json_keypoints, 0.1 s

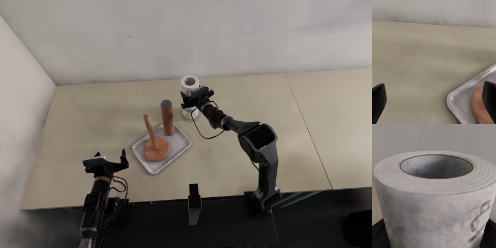R 495 -46 194, 87 44 -20, 45 -89 0, 79. L 200 299 179, 92 2 -39, 4 -100 6, 100. Camera -148 -4 1003, 50 -1 -87, -6 -100 -2
{"right": {"points": [390.0, -99.2, 218.6, 472.7, -2.0, 194.3, 517.3, -90.8, 193.9]}, "left": {"points": [89.6, 297.4, 225.3, 202.7, 239.4, 182.5, 197.9, 358.9, 175.7]}}

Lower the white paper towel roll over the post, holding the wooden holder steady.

{"right": {"points": [388.3, -99.4, 278.3, 474.3, -6.6, 259.1, 514.0, -86.0, 258.8]}, "left": {"points": [89.5, 297.4, 225.2, 202.6, 239.5, 182.3, 197.8, 359.0, 175.5]}}
